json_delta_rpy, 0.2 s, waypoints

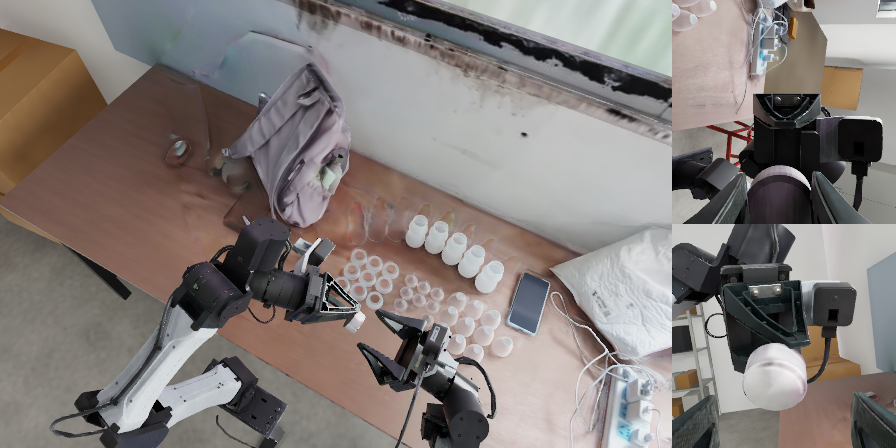R 173 4 366, 2 94 35, 99 2 -12, 64. L 179 59 383, 33 -85 -40, 14 -38 92, 33. Camera -56 -54 1078, 45 26 -85, 50 -87 0

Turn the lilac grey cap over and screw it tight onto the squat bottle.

{"right": {"position": {"x": 3.5, "y": 0.0, "z": -0.6}, "rotation": {"roll": 0.3, "pitch": 0.9, "yaw": -0.8}}, "left": {"position": {"x": -3.7, "y": 2.1, "z": 5.8}, "rotation": {"roll": -0.4, "pitch": -0.7, "yaw": 0.5}, "grip": 0.00}}
